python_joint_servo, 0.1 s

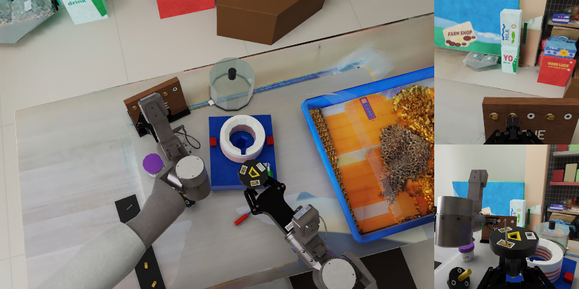R joints -38 15 -11 -119 2 -13 2, 370 -118 145, 93 36 0, 36 -93 -1, 20. L joints -55 7 86 -65 -77 -7 67, 634 54 95, 92 17 -34, 18 -98 1, 0. Camera 160 26 985, 34 -11 -93, -31 -95 0
right.servo_j([-0.672, 0.265, -0.196, -2.072, 0.027, -0.231, 0.038])
right.gripper.move(0.020)
left.servo_j([-0.951, 0.127, 1.503, -1.137, -1.349, -0.124, 1.175])
left.gripper.move(0.000)

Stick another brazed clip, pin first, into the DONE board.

right.servo_j([-0.683, 0.329, -0.161, -2.088, 0.091, -0.235, 0.112])
right.gripper.move(0.000)
left.servo_j([-0.949, 0.266, 1.537, -1.376, -1.326, -0.094, 1.158])
left.gripper.move(0.016)
